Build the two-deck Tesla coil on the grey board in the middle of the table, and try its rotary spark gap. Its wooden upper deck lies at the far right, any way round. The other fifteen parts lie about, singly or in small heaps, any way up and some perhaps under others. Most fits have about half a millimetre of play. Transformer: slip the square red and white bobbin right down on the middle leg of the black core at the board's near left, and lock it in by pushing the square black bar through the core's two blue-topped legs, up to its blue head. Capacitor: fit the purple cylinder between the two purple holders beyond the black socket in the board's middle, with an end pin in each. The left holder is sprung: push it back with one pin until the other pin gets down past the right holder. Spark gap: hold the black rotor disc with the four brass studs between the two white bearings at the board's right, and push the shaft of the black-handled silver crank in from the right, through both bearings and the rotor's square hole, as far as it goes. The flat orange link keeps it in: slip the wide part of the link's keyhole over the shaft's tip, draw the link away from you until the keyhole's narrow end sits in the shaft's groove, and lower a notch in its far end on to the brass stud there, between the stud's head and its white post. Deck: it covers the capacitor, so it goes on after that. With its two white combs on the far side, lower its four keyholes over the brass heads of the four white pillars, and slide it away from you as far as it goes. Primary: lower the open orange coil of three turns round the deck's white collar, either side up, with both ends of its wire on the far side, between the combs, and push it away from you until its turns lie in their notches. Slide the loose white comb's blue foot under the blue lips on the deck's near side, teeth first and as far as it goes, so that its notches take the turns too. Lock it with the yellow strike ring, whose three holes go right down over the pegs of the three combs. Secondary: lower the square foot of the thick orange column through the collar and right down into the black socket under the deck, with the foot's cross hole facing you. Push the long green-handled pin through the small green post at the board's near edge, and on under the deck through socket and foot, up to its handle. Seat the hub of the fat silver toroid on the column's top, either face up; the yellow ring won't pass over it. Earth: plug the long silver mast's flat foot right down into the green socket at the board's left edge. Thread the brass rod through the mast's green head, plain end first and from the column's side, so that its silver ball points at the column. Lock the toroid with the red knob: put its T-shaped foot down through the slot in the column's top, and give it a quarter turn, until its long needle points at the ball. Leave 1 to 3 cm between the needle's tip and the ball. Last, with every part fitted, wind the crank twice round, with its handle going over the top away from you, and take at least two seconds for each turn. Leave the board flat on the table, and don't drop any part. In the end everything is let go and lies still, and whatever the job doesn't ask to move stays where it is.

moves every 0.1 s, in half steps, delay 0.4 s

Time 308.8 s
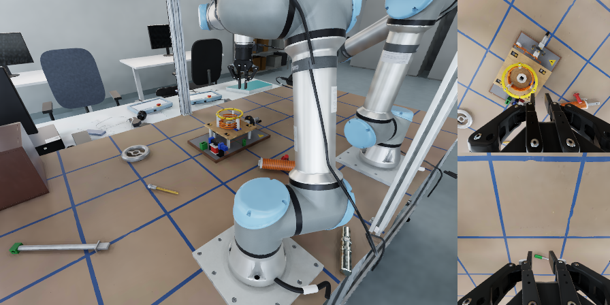C533 R603608548526594523435500576034 L515577500500600500595500469023

L513590439485550473500
L515598430485556469500
L518604422486560463500
L524606415489562459500
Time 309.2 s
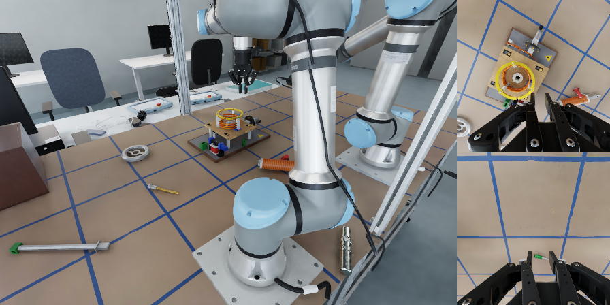C533 R603608548526594523435500576034 L516583496505600496590494458023

L527606407492564456500
L532604402494564452500
L537600399497564449500
L539596397502564445500
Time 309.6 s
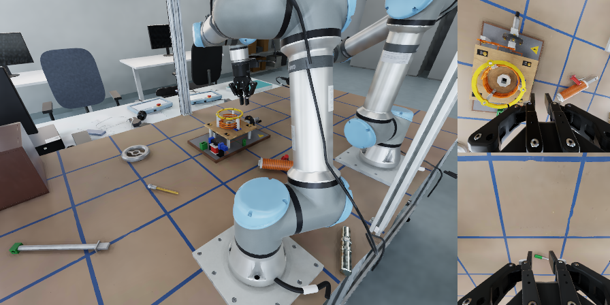C533 R603608548526594523435500576034 L518595488516598487576480438023

L543590398504562444500
L545584398508558443500
L547576401512554443500
L548570403514550444500
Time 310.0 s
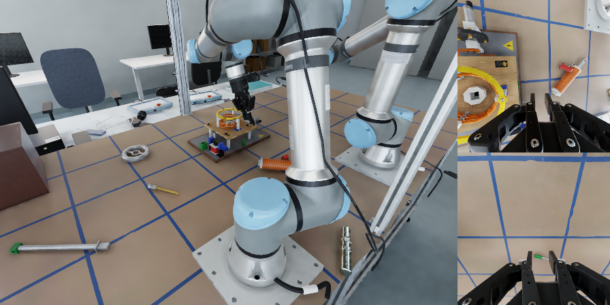C533 R603608548526594523435500576034 L522607476530593479551465422023

L547562409518546446500
L546554415520540449500
L543546422519534451500
L541538430520530457500
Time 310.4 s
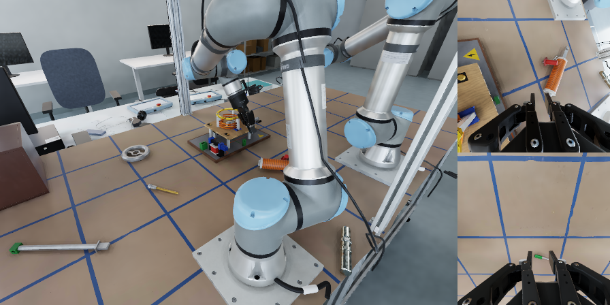C533 R603608548526594523435500576034 L528617464546585472521459411023

L538530438519524461500
L532524449516520466500
L526518458513516474500
L518514471509512481500
